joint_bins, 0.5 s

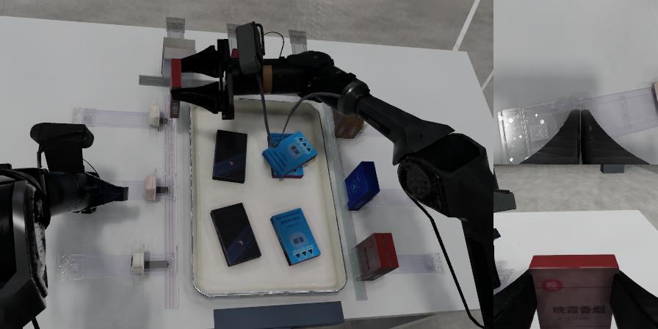R joints 29 149 -119 -88 -61 66, 445 139 130, 0 99 -16, 100 0 0, 49. L joints 9 100 -30 -90 23 101, 306 266 17, 43 -31 -85, -17 -95 26, 0. Camera -8 199 719, 45 -23 -87, -9 -97 21

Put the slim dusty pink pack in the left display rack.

132 145 116 141 128 117 112 130 129 128 120 131 138 0
